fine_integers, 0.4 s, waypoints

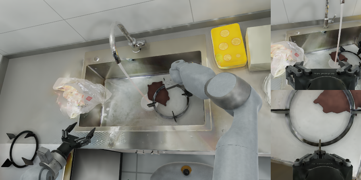R 516 -84 20, 0 0 -100, 97 25 0, 4. L 303 342 331, 79 -21 -57, -25 -97 0, 102. Camera 140 -212 1169, 33 34 -88, 4 -94 -35
51557,-8380,2008,-19298,-24789,40,368,30331,34153,33101,26604,-3416,13875,10180

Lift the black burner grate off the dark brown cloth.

51362,-8185,6601,-19264,-24784,58,0,30331,34153,33101,26604,-3416,13875,10180
